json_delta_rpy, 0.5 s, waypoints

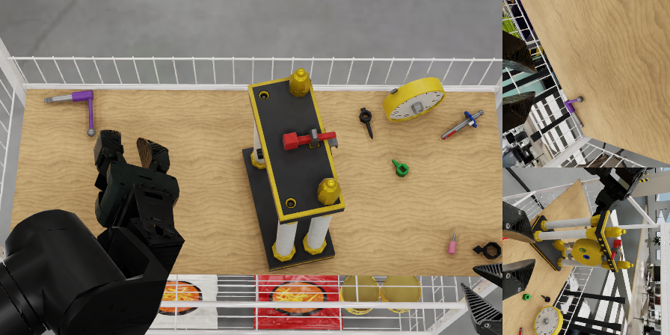R 425 -210 186, 61 72 -35, 77 -64 1, 20. L 620 186 104, 77 19 -61, 10 90 42, 23. Camera 238 30 1025, 35 0 -94, 1 -100 0

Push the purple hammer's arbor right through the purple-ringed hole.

{"right": {"position": {"x": 0.0, "y": -0.1, "z": -0.2}, "grip": 0.21}, "left": {"position": {"x": 20.4, "y": 41.2, "z": -13.9}, "rotation": {"roll": -15.7, "pitch": 9.3, "yaw": 9.1}}}
